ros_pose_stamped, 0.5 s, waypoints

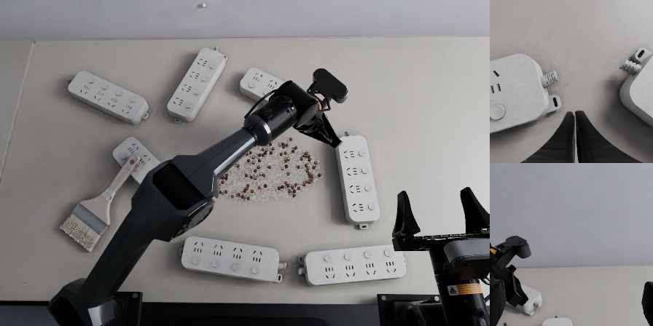R 188 -285 250, 100 8 -1, 8 -99 -9, 100. L 414 -131 76, 34 -35 -87, -72 -69 0, 0. Camera 3 2 875, 36 3 -93, 1 -100 -3
right_pose: {position: {x: 0.1875, y: -0.2850, z: 0.2500}, orientation: {x: -0.711, y: 0.001, z: -0.701, w: 0.059}}
right_gripper: {position: 0.0998}
left_pose: {position: {x: 0.4141, y: -0.1313, z: 0.0755}, orientation: {x: 0.889, y: -0.382, z: 0.232, w: 0.100}}
left_gripper: {position: 0.0000}

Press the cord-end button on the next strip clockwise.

right_pose: {position: {x: 0.1876, y: -0.2851, z: 0.2501}, orientation: {x: -0.711, y: 0.001, z: -0.701, w: 0.059}}
left_pose: {position: {x: 0.3438, y: -0.1847, z: 0.0899}, orientation: {x: 0.845, y: -0.436, z: 0.275, w: 0.143}}
